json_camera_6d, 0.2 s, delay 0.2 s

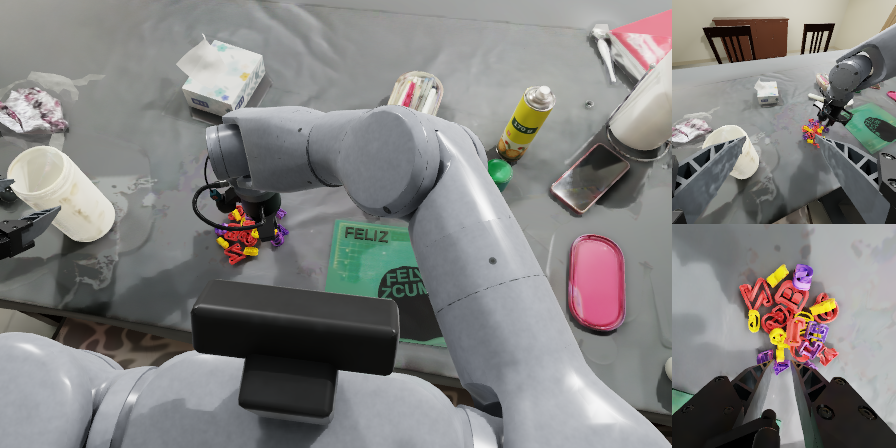R -126 -1 912, 2 42 91, -21 -89 41, 19. L -399 -30 632, 40 -39 83, 88 43 -22, 83. Camera 864, 0 -43 -90
{"right": {"position": [-0.126, -0.001, 0.912], "rotation": [-0.978, 0.196, -0.073, -0.209, -0.888, 0.410], "gripper": 0.019}, "left": {"position": [-0.399, -0.030, 0.632], "rotation": [0.273, -0.814, -0.512, 0.876, 0.430, -0.216], "gripper": 0.083}}

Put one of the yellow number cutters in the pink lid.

{"right": {"position": [-0.127, 0.006, 0.922], "rotation": [-0.980, 0.179, -0.081, -0.197, -0.886, 0.421], "gripper": 0.018}, "left": {"position": [-0.399, -0.030, 0.632], "rotation": [0.273, -0.814, -0.512, 0.876, 0.430, -0.216], "gripper": 0.083}}
